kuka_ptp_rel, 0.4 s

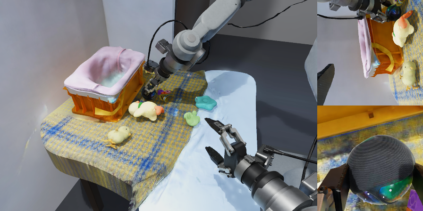R joints -6 55 -62 88 115 0 63, 556 -148 32, 49 -13 -86, -26 -96 0, 57. L joints 66 -7 38 -112 46 4 -48, 289 169 190, 69 -70 -16, -16 7 -99, 88. Camera 291 561 601, 22 -73 -65, -96 -29 0

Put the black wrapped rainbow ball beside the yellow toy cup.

R: PTP_REL {A1 2.18, A2 -1.83, A3 1.22, A4 4.40, A5 1.83, A6 -1.24, A7 3.33}
R: GRIP(15.9)
L: GRIP(88.7)
